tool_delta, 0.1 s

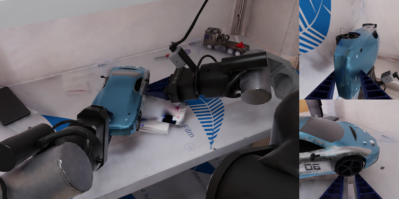R -6 502 664, -92 29 28, 29 0 96, 20. L -88 457 476, 14 45 88, 7 -89 45, 42. Camera 553, 0 63 78, 100 0 0

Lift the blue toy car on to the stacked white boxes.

R486517458495499502499 L465507513500495503460
